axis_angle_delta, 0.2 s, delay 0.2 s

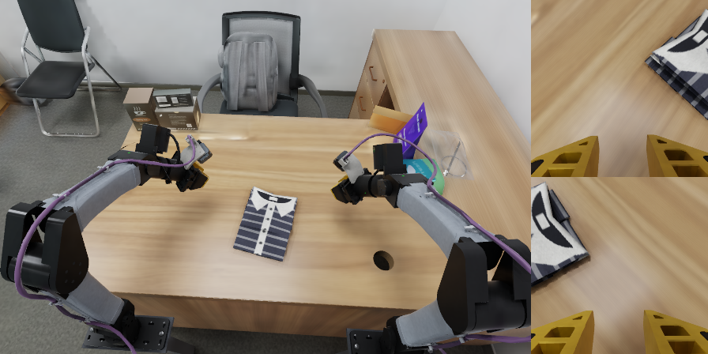R 389 -208 143, 46 51 -73, 74 -68 0, 27. L 402 189 152, 42 -55 -72, -79 -61 0, 27. Camera -72 -22 818, 58 3 -81, 6 -100 0

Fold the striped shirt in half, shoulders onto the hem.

done
